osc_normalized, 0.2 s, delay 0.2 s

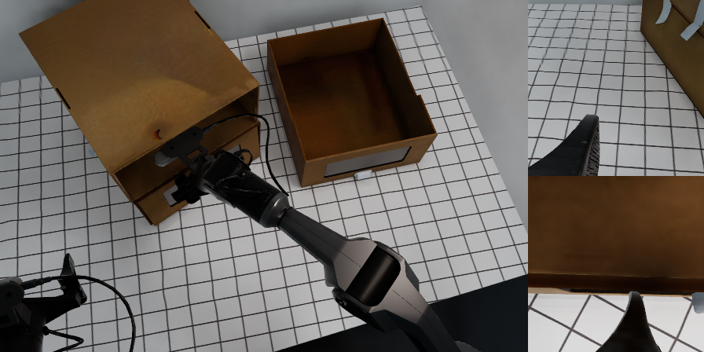R 454 53 118, 43 21 -88, 41 -91 -2, 58. L 288 316 271, 86 6 -51, 6 -100 -2, 100. Camera 85 11 968, 37 -8 -92, -22 -98 0

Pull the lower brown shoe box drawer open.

[0.000, 0.000, -0.003, 0.000, 0.000, 0.000, -0.18, 0.000, 0.000, 0.000, 0.000, 0.000, 0.000, -1.00]
